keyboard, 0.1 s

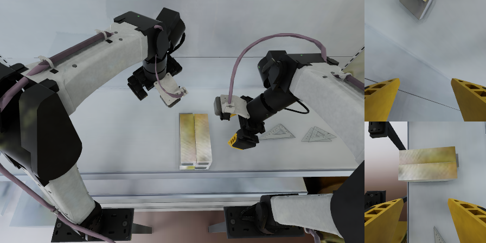R 139 483 258, -50 87 -4, -1 4 100, 81. L -76 462 403, -9 93 34, -76 16 -63, 93. Camera 620, 1 87 50, 100 -1 0

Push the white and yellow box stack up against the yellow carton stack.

R> f1
